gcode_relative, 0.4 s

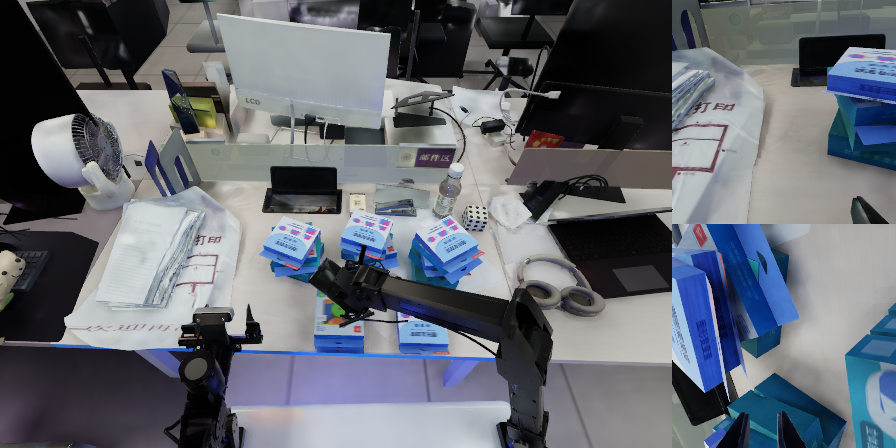R 335 22 136, 71 -8 -70, -67 26 -70, 14. L 244 313 142, 99 5 -15, 4 -100 -7, 88. Camera -99 62 858, 63 1 -77, -1 -100 -2

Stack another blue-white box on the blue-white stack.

T1 G91 G1 X27.2 Y-5.5 Z1.9 A0.3 B0.5 C-1.2 S15.1
